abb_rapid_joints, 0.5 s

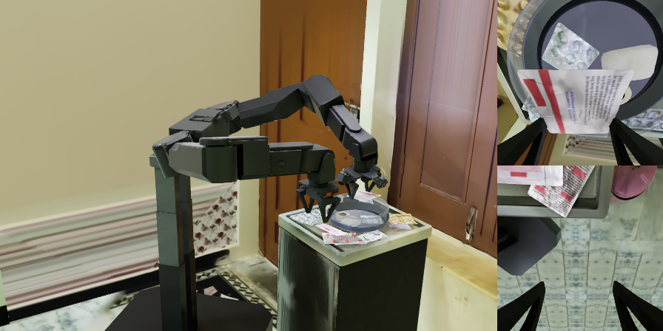R joints -112 48 112 -99 -104 3 83, 548 -234 130, 0 0 -100, 77 -64 0, 72. L joints 108 -8 -120 71 114 12 -82, 634 47 92, -4 19 -98, -68 -73 -11, 65. Torso joints 140. Base. Camera 795 -1678 804, -28 90 -34, 95 30 0
T_ROB_R: MoveAbsJ [-112.2,48.0,111.6,-99.0,-103.6,2.7,82.9], vmax, fine, tool0;
T_ROB_R: g_MoveTo 72.5;
T_ROB_L: MoveAbsJ [107.9,-8.0,-119.7,71.0,114.1,12.4,-82.0], vmax, fine, tool0;
T_ROB_L: g_MoveTo 64.8;
Set_torso [140.0];
Set_base [0.0,0.0,0.0];

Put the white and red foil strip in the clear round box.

T_ROB_R: g_MoveTo 72.9;
T_ROB_L: MoveAbsJ [107.5,-8.0,-119.7,69.7,114.4,13.9,-81.8], vmax, fine, tool0;
T_ROB_L: g_MoveTo 59.8;
Set_base [-0.1,0.0,0.0];
